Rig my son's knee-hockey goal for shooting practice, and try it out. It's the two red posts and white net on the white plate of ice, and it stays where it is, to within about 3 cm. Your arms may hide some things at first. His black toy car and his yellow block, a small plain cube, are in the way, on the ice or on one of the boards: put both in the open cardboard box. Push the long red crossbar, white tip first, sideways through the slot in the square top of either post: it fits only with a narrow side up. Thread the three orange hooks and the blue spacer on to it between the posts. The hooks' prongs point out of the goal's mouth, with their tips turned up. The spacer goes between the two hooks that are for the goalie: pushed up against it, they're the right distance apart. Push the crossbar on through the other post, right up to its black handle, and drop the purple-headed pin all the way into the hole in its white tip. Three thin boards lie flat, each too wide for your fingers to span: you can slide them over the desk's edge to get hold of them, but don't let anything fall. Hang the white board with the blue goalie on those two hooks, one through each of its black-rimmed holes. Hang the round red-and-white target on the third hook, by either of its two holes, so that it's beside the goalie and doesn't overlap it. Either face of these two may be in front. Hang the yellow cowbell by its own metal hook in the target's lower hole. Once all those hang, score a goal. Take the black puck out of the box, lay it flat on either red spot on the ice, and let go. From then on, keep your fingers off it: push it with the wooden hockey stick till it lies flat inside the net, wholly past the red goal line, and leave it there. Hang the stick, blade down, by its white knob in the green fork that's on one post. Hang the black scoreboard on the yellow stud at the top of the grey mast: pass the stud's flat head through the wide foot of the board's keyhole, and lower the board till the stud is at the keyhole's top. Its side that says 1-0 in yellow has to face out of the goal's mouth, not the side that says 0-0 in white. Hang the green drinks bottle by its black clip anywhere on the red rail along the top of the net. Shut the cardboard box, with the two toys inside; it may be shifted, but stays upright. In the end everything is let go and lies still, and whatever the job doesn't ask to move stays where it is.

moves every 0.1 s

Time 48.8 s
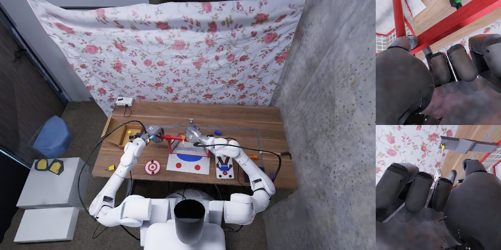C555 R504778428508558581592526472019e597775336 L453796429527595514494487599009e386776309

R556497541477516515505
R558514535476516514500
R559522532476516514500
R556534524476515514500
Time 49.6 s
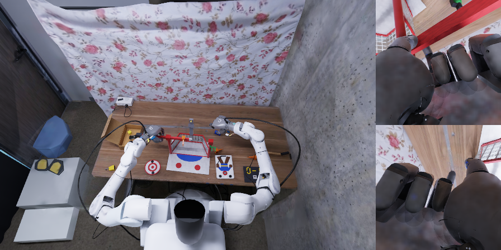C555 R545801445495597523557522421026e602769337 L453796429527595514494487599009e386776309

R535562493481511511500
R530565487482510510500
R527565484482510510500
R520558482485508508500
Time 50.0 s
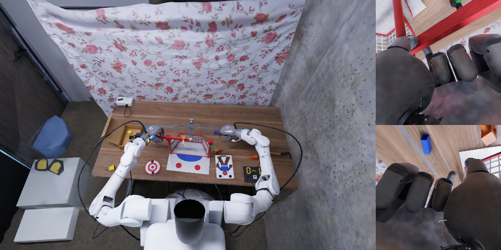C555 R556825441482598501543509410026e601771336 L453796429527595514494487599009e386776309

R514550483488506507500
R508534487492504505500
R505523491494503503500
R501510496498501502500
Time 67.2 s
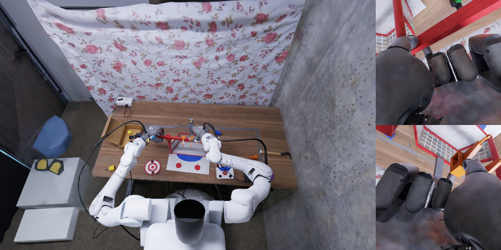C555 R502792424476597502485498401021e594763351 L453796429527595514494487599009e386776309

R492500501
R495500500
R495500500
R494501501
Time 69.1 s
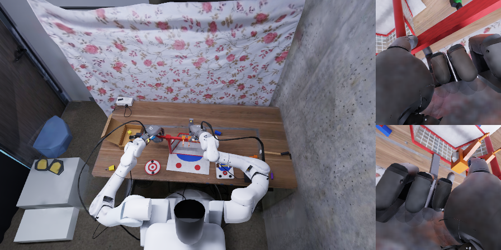C555 R500788424476597501485497401035e592761354 L453796429527595514494487599009e386776309

R526474515501504500500
R541485527502506500500
R551496536502507500500
R557512540501509500500
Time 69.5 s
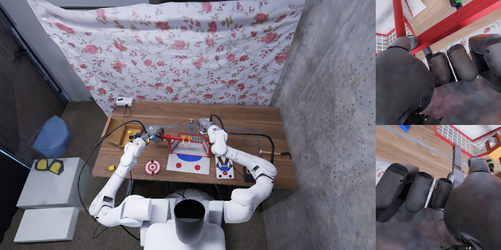C555 R515782436475597506478500402035e598759351 L453796429527595514494487599009e386776309

R556520539500509500500
R553530536499508500500
R551535536500508499500
R547543533499508499505
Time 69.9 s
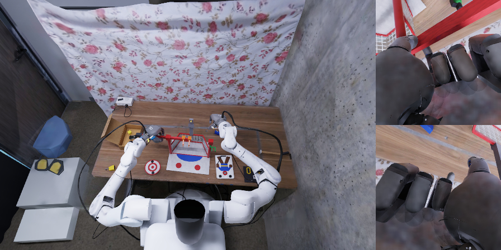C555 R533790449476597509469502405035e602761345 L453796429527595514494487599009e386776309

R542548531499507500505
R537553529499506500500
R533557526499506500500
R528560523499505500500
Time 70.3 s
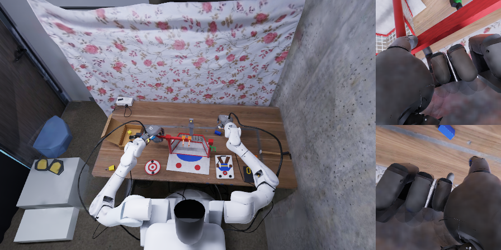C555 R550812464478597513460503408038e600767342 L453796429527595514494487599009e386776309

R524562521499505500500
R518558516499504501500
R513553512499503501500
R508538507
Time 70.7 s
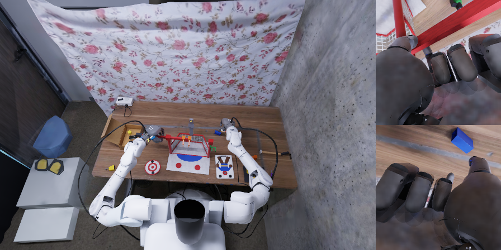C555 R557830470478597514456503410038e595772343 L453796429527595514494487599009e386776309

R504525503499502500500
R501511502
R499504500
hold
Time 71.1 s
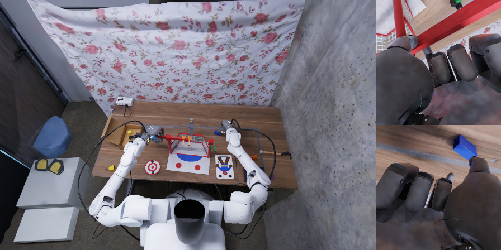C555 R558836471478597513454502411038e592774344 L453796429527595514494487599009e386776309

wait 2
R498506500
R497512501
R495523500
R494530500500499500500
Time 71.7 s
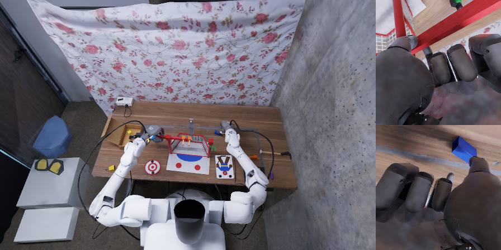C555 R557841472478597515454503411038e590775344 L453796429527595514494487599009e386776309

R494528499
R496523499
R496517500499500500492
R496514501500500500492
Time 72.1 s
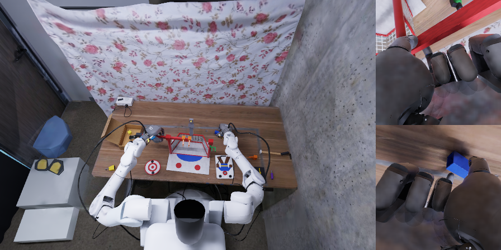C555 R556850472478597514455503411035e586777345 L453796429527595514494487599009e386776309

R497506502500499500464
R499502501500499500468
R501499501500500500487
R501500500500500500487
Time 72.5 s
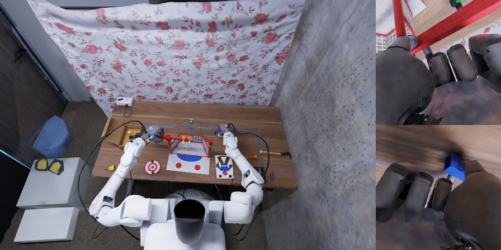C555 R555851473478597514455503411016e586777345 L453796429527595514494487599009e386776309

R500500500500500500487
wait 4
R500492500
R500484500
R498469499
R497459498
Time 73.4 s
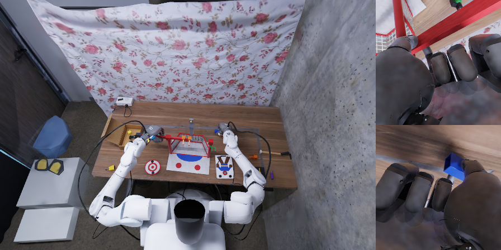C555 R554844471478597513455502411016e588775345 L453796429527595514494487599009e386776309

R484451493502497499490
R473449487502494498490
R466448481502493498490
R467449478502494499490
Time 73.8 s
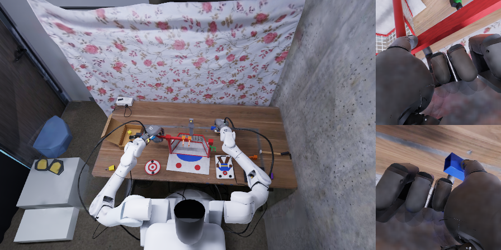C555 R543824465480597513461504408016e594772344 L453796429527595514494487599009e386776309

R468450474502494499490
R470451472501494499490
R470454468501494499490
R470455466502494499490
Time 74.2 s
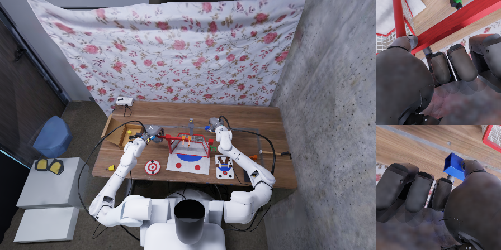C555 R533808455480597512468505406016e597769344 L453796429527595514494487599009e386776309

R469462460502494500490
R470467456502494500490
R472479452501493500490
R474487451500493500490
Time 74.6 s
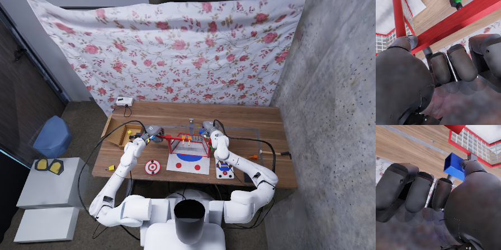C555 R519794436479597512477507403016e600766343 L453796429527595514494487599009e386776309

R481498457500495501490
R485505463500495501490
R489507477
R491506487
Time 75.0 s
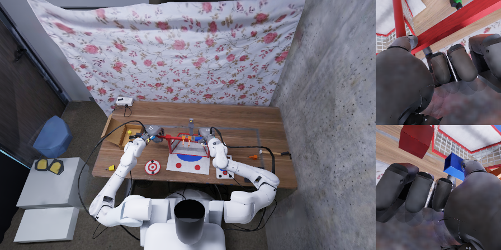C555 R514795424478597511481507402016e602767340 L453796429527595514494487599009e386776309

R495502495e494508499
R497500498e496507498
R498501499
R499502499
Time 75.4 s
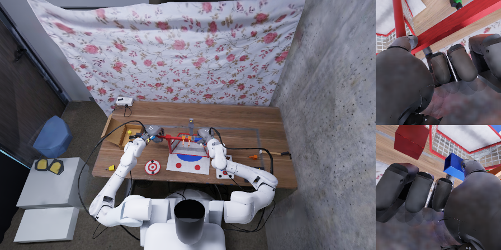C555 R513795423478597511482507402016e600769340 L453796429527595514494487599009e386776309

hold
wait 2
R496501500499499501490
R492501500498498503490
R494500501499498502490
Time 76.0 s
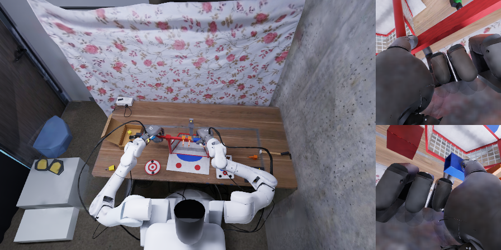C555 R511796423475597509483505402016e600769340 L453796429527595514494487599009e386776309

R495499501
R494500501
R493499500e492508500
R493499501e492508500
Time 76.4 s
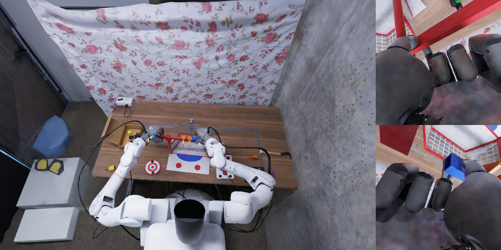C555 R509795424475596509484505401016e598771341 L453796429527595514494487599009e386776309

R491501500
R493501500
R496499500
R499498501
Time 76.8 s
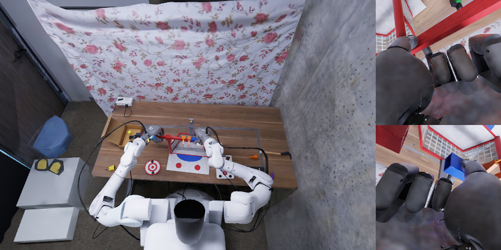C555 R507796424475596509484505401016e595772342 L453796429527595514494487599009e386776309

hold
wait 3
R496500500
R492500500
R490500501
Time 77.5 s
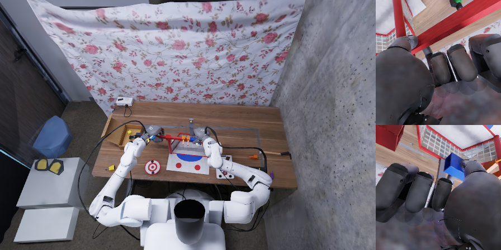C555 R505796424475596509484505401016e594772343 L453796429527595514494487599009e386776309

R490500501
R490499501
R490499501
R491499501e492505502
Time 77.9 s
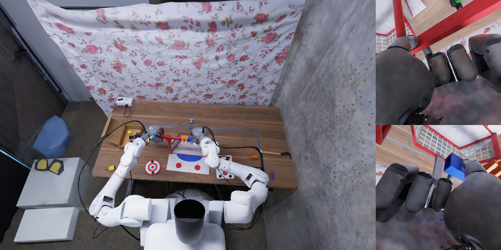C555 R501796424475597509484505401016e591773346 L453796429527595514494487599009e386776309

R492500501e492506500
R493500500
R493500500
R493500501
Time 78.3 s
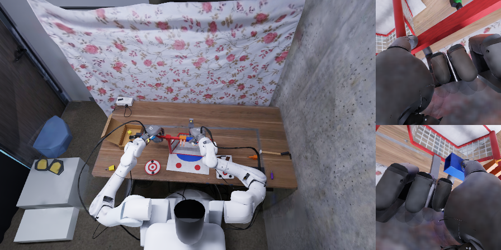C555 R498796424475596509484505401016e588774347 L453796429527595514494487599009e386776309

R494500501
R497500501
hold
hold
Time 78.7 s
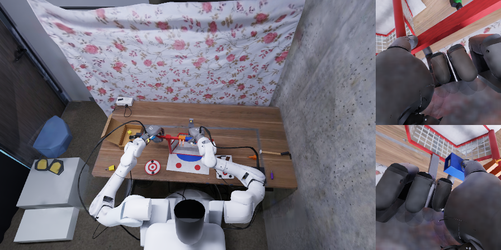C555 R497796425475596509484505401016e587774347 L453796429527595514494487599009e386776309

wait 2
R500500500500500501520
R500500500500500501520
R500500500500500500514
hold
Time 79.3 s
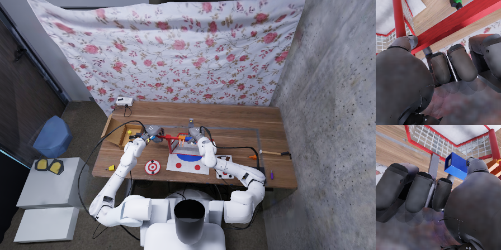C555 R497796425475596509484505401030e587774347 L453796429527595514494487599009e386776309

hold
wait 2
R502491499
R505482498
R514471505503500500500
